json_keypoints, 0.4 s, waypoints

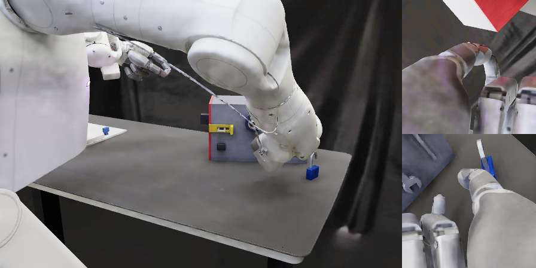R 481 -454 66, 97 -15 -18, -7 -92 38, 31, tips -45 -79 197, -41 -116 195, -23 -77 97, -3 -80 91, 15 -86 82. L 508 -70 242, 22 -76 -61, 94 33 -7, 0, tips -35 95 189, -36 100 189, -20 77 100, 0 78 93, 19 82 85. Camera -416 -695 397, 84 46 -29, 48 -87 0
{"right": {"points": [364.1, -436.0, 86.8, 482.7, -430.2, 56.0, 479.0, -477.6, 75.5], "thumb": [-44.6, -79.2, 197.1], "index": [-40.8, -116.4, 195.3], "middle": [-23.0, -77.4, 97.4], "ring": [-2.8, -79.7, 90.9], "little": [15.0, -86.4, 81.6]}, "left": {"points": [481.1, 21.5, 315.4, 517.0, -66.4, 241.4, 498.2, -73.0, 242.8], "thumb": [-34.9, 95.2, 188.7], "index": [-36.3, 99.6, 189.1], "middle": [-20.3, 76.6, 99.8], "ring": [0.1, 78.4, 93.4], "little": [19.3, 82.4, 85.1]}}

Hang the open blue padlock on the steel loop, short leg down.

{"right": {"points": [377.0, -460.8, 82.9, 489.8, -466.7, 34.2, 475.8, -518.7, 37.9], "thumb": [-44.5, -79.3, 197.1], "index": [-40.8, -116.2, 195.3], "middle": [-22.9, -77.3, 97.5], "little": [14.9, -86.5, 81.5]}, "left": {"points": [481.1, 21.5, 315.6, 517.2, -66.4, 241.6, 498.3, -73.0, 242.9], "thumb": [-35.0, 95.0, 188.8], "index": [-36.2, 99.3, 189.0]}}
